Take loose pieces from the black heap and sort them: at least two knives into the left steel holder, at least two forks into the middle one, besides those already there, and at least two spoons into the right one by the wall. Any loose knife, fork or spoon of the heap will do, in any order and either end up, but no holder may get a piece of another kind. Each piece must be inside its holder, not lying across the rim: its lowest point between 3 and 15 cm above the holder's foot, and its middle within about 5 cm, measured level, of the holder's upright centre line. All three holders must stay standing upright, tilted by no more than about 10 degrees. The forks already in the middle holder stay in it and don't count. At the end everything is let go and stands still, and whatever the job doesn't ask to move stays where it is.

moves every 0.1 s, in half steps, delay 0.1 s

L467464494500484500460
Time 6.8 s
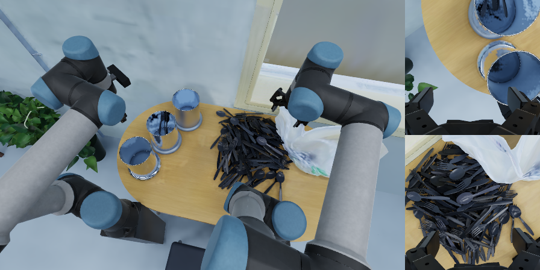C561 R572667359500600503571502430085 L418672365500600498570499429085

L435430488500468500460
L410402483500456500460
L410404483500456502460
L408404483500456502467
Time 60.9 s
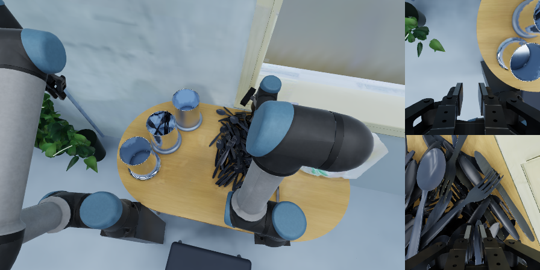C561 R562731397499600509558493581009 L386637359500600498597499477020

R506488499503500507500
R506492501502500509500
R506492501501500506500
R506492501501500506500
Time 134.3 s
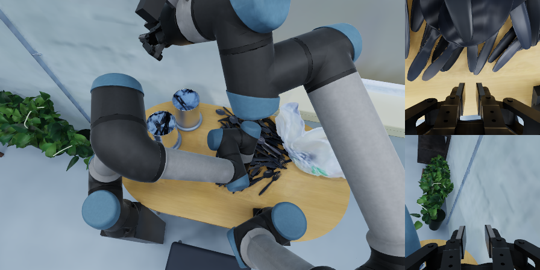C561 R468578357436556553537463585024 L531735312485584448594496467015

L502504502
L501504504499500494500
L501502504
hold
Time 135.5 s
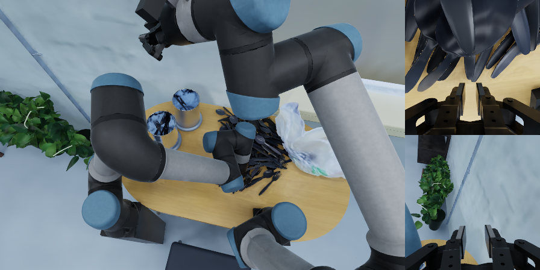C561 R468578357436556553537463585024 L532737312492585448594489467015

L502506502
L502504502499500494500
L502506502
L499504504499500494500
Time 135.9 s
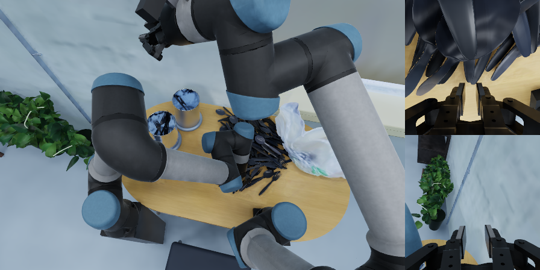C561 R468578357436556553537463585024 L532738312493585447594487468015

L501502504
hold
hold
hold
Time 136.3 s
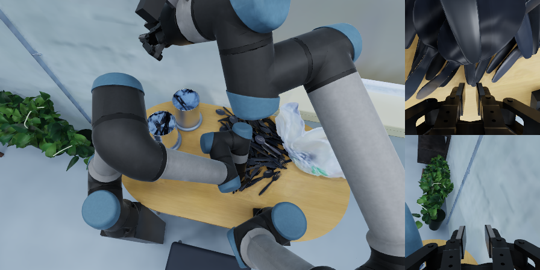C561 R468578357436556553537463585024 L532739312496585447593485468015

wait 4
L502500500
L502502500
L502504502
L502504502
L502506502
L502506502
L500506502
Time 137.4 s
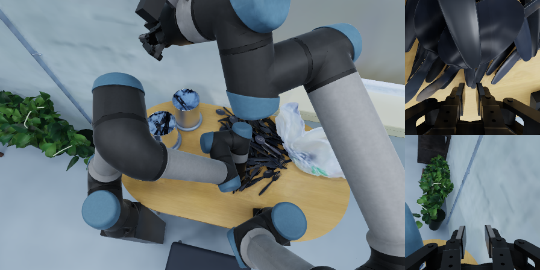C561 R468578357436556553537463585024 L532739313496585447593484468015

L500504500
L500504500
L500506500
L498506500
L500504500
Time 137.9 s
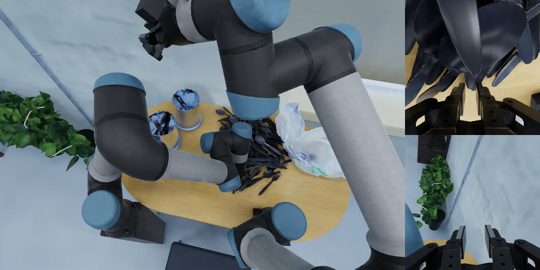C561 R468578357436556553537463585024 L533740313496585447593484468015

L500504500
L500504500
L498504500
L500500500
hold
L500498500
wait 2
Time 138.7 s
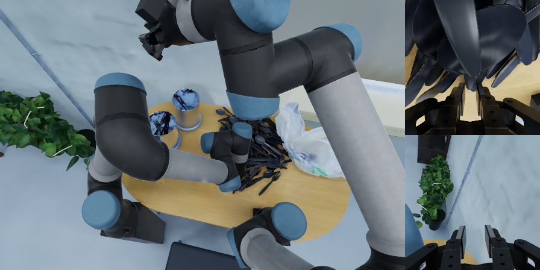C561 R468578357436556553537463585024 L533740313496585447593484468015

hold
hold
L498496500503500507500
L498492502506500513500
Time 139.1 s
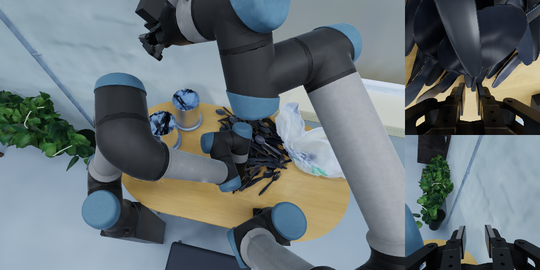C561 R468578357436556553537463585024 L533740313495585447593485468015

L498490502508500522500
L500490502510500524500
L500494500505500517500
L500498498503500507500
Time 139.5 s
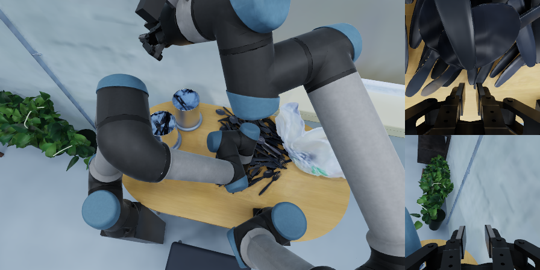C561 R468578357436556553537463585024 L532739314486586451594497467015

hold
hold
L498500500500500500485
L498500502500500500485
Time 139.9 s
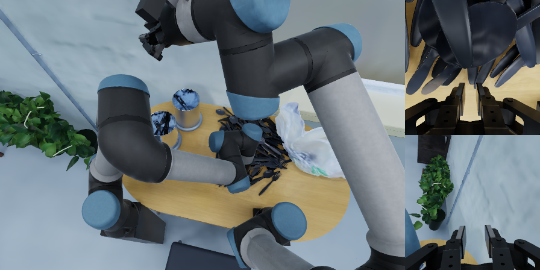C561 R468578357436556553537463585024 L532739314484586452595500467014

L496500501500500500486
L496500501
L496502501
L498504502
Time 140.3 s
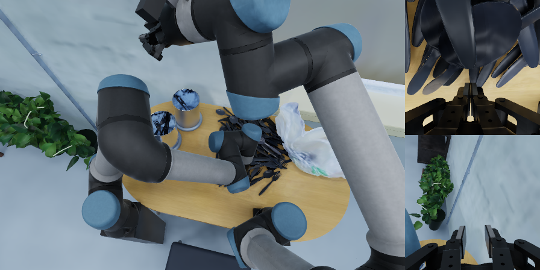C561 R468578357436556553537463585024 L532739314483586452595500467002

L500504502
L498506502
L498506502
L498506502
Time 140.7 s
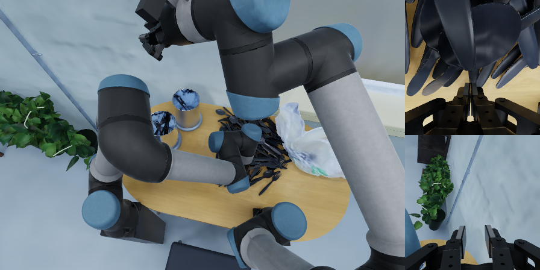C561 R468578357436556553537463585024 L532739314484586452594500467002

L498506502
L498506502
L498506502
L498506502
L498506500
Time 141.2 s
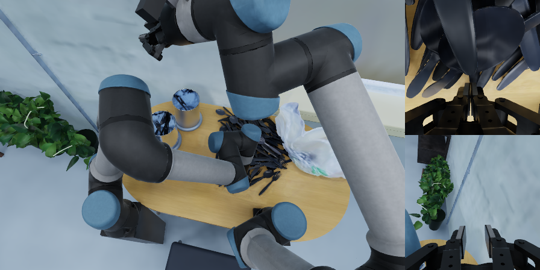C561 R468578357436556553537463585024 L531740314484586452595500467002

L498506500
L500500500
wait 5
L500504500
L501504496
L499502494498500502499
L500500500500500500499
